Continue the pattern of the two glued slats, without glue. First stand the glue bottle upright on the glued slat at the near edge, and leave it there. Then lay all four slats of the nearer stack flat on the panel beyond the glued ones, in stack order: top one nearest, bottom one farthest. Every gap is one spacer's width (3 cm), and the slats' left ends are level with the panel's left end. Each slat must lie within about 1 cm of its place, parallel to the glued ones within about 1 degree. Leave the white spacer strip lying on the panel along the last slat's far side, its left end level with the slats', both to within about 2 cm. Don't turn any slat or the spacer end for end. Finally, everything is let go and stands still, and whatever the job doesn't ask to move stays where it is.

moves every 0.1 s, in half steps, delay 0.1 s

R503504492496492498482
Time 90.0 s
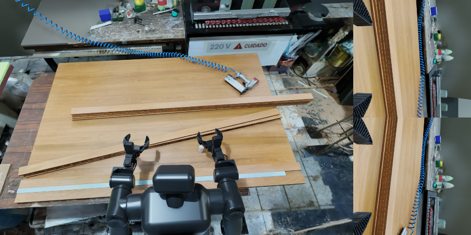C560 R545800404480529594598498521106e566790260 L435799396511529595599500488105e426791251

R503508484494484496482
R512512475493474491485e586474498
R512520467489468489493e604464501
R523522466487466487500
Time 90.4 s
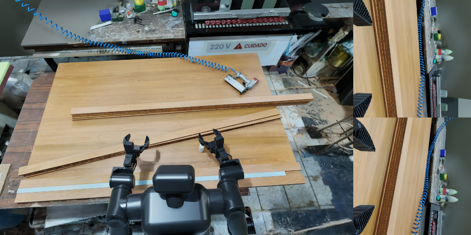C560 R544802400467534588593497536089e576787260 L435799396511529595599500488105e426791251

R517522463487466489500
R520524467487468487500
R518528467487466489500
R518532469487466489500
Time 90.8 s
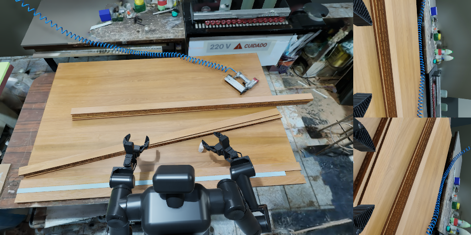C560 R547806392449545573580495560088e592780262 L435799396511529595599500488105e426791251

R518540471487468487500
R516544473487466489500
R514546475489466491500
R513532487492482493500
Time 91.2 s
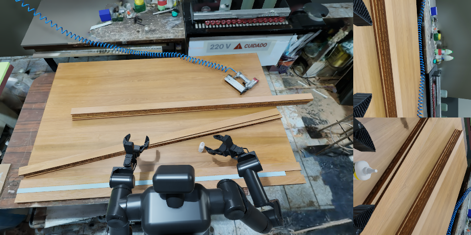C560 R549814386436555554562495578088e603772267 L435799396511529595599500488105e426791251

R509528489492486493500
R503528486492482493500
R507528488494484494500
R505522490496486496500
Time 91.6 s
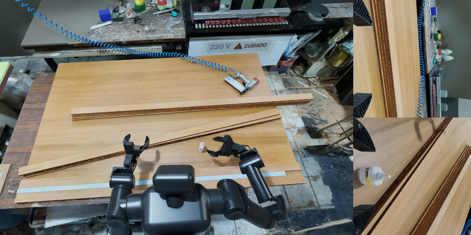C560 R551820383433561542551497586088e608769272 L435799396511529595599500488105e426791251

R504516494496490498500
R504512496496492498500
R502512494496492498500
R503514492496492498500
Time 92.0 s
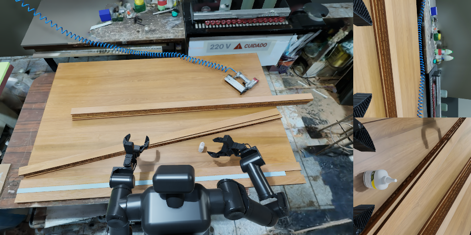C560 R551823381431563536545498589088e609768275 L435799396511529595599500488105e426791251

R503516492496492498500
R504514494498492498500
R502508498
hold
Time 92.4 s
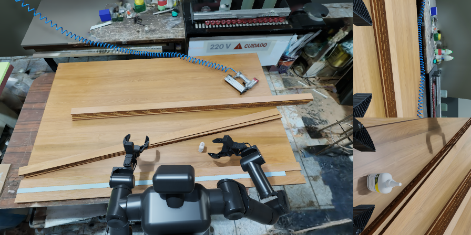C560 R552825380430564531540499592088e610767277 L435799396511529595599500488105e426791251

hold
hold
hold
R489516511498498500488
R476530520500496500488
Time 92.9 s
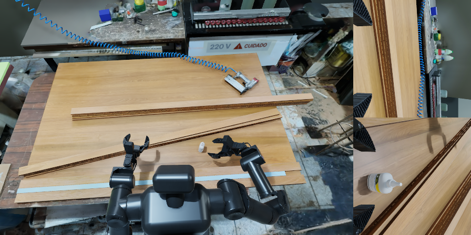C560 R551826380430565530539500592087e609768278 L435799396511529595599500488105e426791251

R462540527500496500490
R456546531
R458542531
R460534523
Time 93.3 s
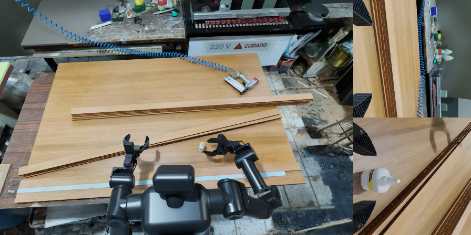C560 R546834385430565529537500593077e606772284 L435799396511529595599500488105e426791251

R465528518
R471522512
R485512507500498500460
R496502504500498500460
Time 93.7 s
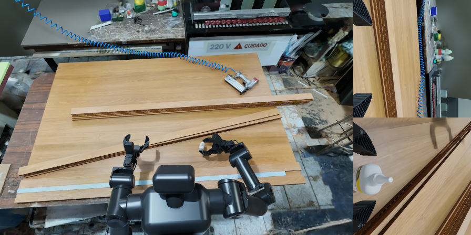C560 R539840389429565528537500593072e601776289 L435799396511529595599500488105e426791251

R500500502500500500462
R500500500500500500480
R500500500500500500482
R500500500500500500482
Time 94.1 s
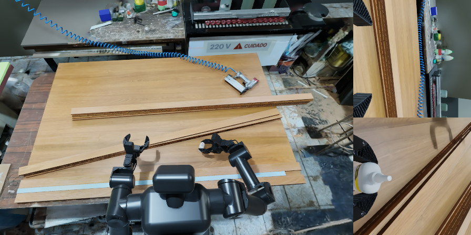C560 R538840389429565528537500593049e601776289 L435799396511529595599500488105e426791251

R500500500500500500482
R500474496
R501448492
R498458498
R498484500
hold
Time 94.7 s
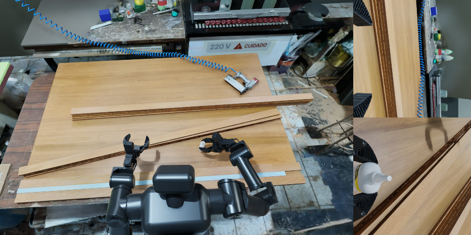C560 R538834388430565528537500593049e603774288 L435799396511529595599500488105e426791251

hold
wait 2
R513494481
R529492460500496502490
R540494447500494500490
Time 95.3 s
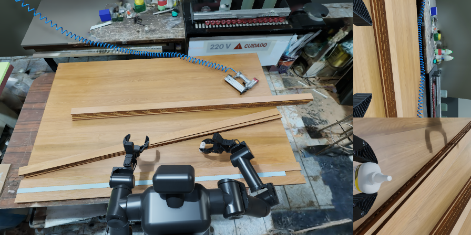C560 R540833385429565527536500593049e604773286 L435799396511529595599500488105e426791251

R544494441500494498490
R542494439500494500490
R542496439500494500490
R544500439498494498490
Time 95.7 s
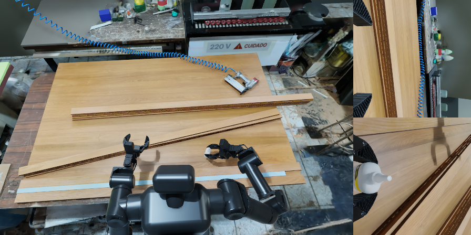C560 R548831374427564524531499595049e610767277 L435799396511529595599500488105e426791251

R544500439498492498490
R542500439500492500490
R544502439500494500490
R546506439498496500490
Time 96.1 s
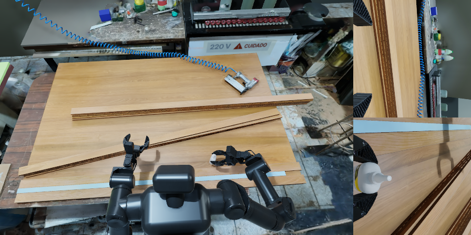C560 R555830363426564521526499597049e613762269 L435799396511529595599500488105e426791251

R544504439498496500490
R544504439498494500490
R544504439500494498490
R546506441500496498490
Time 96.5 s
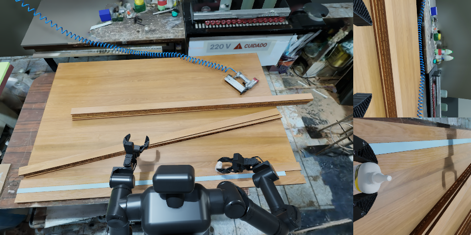C560 R564831349425564516521499598049e613757260 L435799396511529595599500488105e426791251

R546506439498494500490
R546504441498494500490
R544504443500496500490
R540504447500496500490
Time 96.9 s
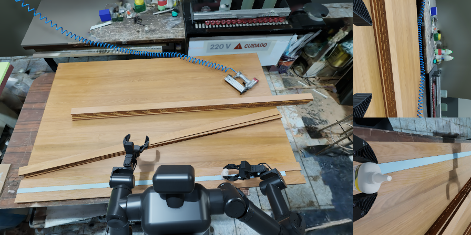C560 R573831337425564513516499599049e613754254 L435799396511529595599500488105e426791251

R533504456
R526502466498498498490
R518502477
R513510485
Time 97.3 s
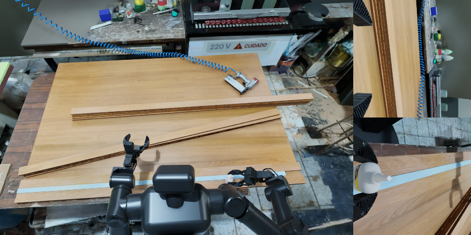C560 R579831329425565510513500599049e612752250 L435799396511529595599500488105e426791251

R511514485500498500490
R509516485
R507514490
R507512490
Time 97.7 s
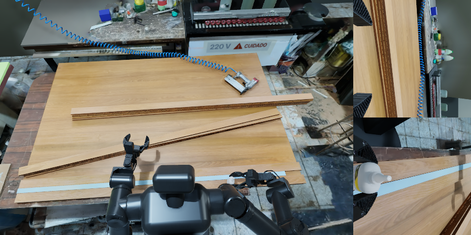C560 R581834326425565510512500599049e612752250 L435799396511529595599500488105e426791251

R507512490
R504508494
R500508498
R500510500
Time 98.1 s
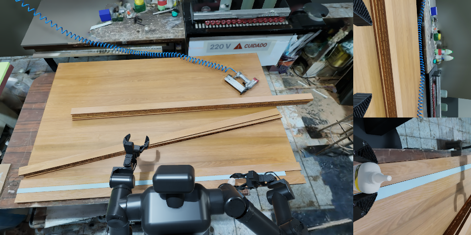C560 R582835325425565510513500599049e611753250 L435799396511529595599500488105e426791251

R500508498500498500530
R500502500500498500530
R500500500500500500525
R500502498500500500510
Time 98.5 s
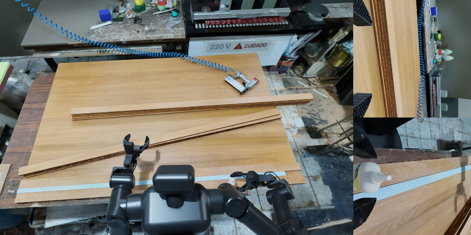C560 R582836325425565509512500599071e611754250 L435799396511529595599500488105e426791251

hold
hold
hold
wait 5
R518488501500496500522 L498508500494506506487
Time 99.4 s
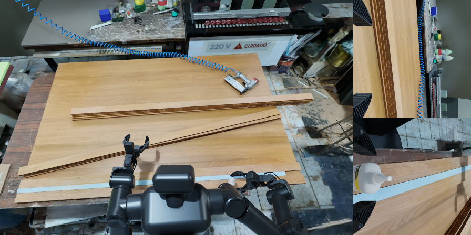C560 R582837325425565509512500599077e611754251 L435799396511529595599500488105e425791252

R538476503500490500522 L496516498487514511487
R550468524500484494517 L490514501485518517489e417488534
R549464540503482490507 L488518501480520521495e409484544
R528474532502488494500 L490508503489512513500
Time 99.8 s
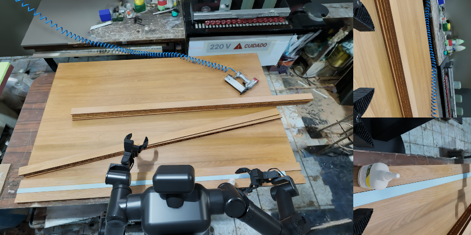C560 R589832326425566502503500600098e614752256 L434804395518540590597506478092e416789256

R507488543503492490500 L494504504489514511500
R494492558501490484500 L496520498483520515500
R490488549503492488500 L492510503489512513500
R481494545503494488500 L496512502489510511500
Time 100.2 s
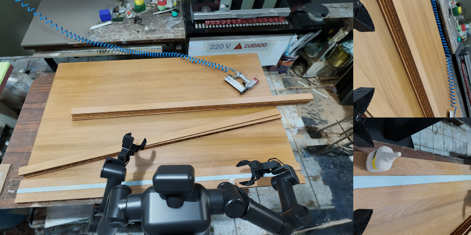C560 R591829336431572498496499600099e618750264 L433807395523551583593513466092e404786263

R472504552501496484500 L498516500485516513500
R468498560503494484500 L494514502487516513500
R468500558503494484500 L492514501487514513500
R466502562503494484500 L494520498485516513500
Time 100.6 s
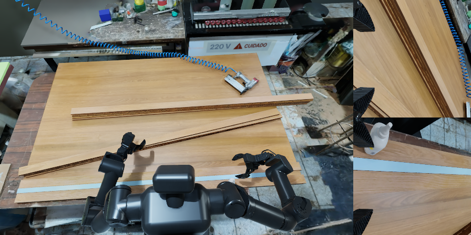C560 R586830346440580497493499600099e621748270 L432810394526561575588517455092e397783270

R468500556503494486500 L494516502487514513500
R468502556503494484500 L494518502485514513500
R466504562503494482500 L494518500483516515500
R466500558503494484500 L492516501487514513500
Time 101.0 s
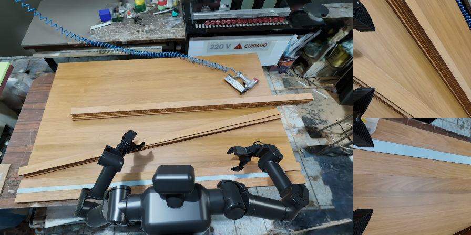C560 R580831358450586497490498600099e622746281 L431814394528571565580520444092e389777279

R468498558503494484500 L494516502487516513500
R465500564503494484500 L494520498485516515500
R462496561505496488500 L492516501487514515500
R461496563505496488500 L494516500485514513500
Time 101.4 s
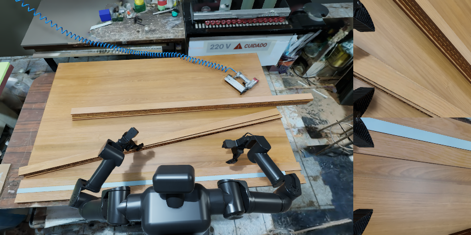C560 R575832370461592497487498599099e619750292 L430818393527580554572521433092e383770288

R463500566503496484500 L490518499485516515500
R462498561503496486500 L490516501487514513500
R464498562503496486500 L492518501485514513500
R465500566503496484500 L492520501485516515500
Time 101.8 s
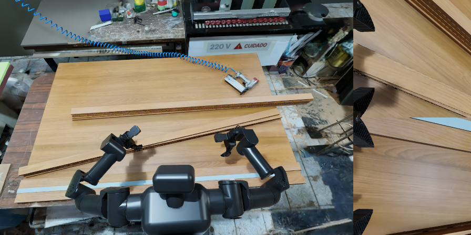C560 R569833382472596497484498599099e612759302 L429822393524588542562519424092e380763296

R466500560503496486500 L490516503487516515500
R466500560503496486500 L492518501487516513500
R468502562501496484500 L492520501485516515500
R466500558501496486500 L492520499485514515500
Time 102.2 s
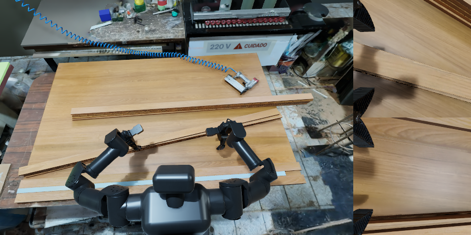C560 R563834394484599498481499598099e602763315 L427826392519594529551516415092e380758305

R470502560503496486500 L494520502487514513500
R471506564503496486500e451488565 L492524499485516513500
R472506556501498488500e454482559 L492524499487514513500
R482508555501498490500 L492524501487514513500
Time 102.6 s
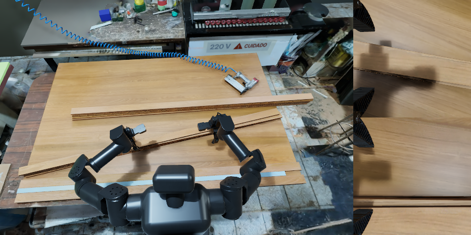C560 R556835406494600499478499597099e592764327 L426831392513598517540511409092e382754312

R486512551503498492500 L494526500487514513500
R491512543502500494500 L494522502489512511500
R492508533500500496500 L496518500491510507500
R495504520 L494510502496504506500
